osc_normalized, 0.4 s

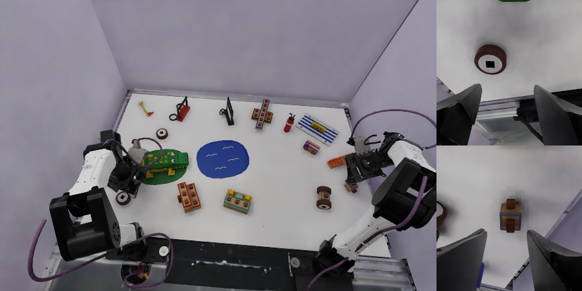R 310 -474 72, 24 10 -97, 36 -93 -1, 51. L 181 383 81, 10 -1 -99, -28 -96 -2, 71. Camera -135 50 882, 56 2 -83, 7 -100 3

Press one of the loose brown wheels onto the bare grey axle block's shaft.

[0.000, 0.000, 0.000, 0.000, 0.000, 0.000, -0.14, -0.007, 0.079, -0.039, 0.000, -0.006, 0.004, -0.58]
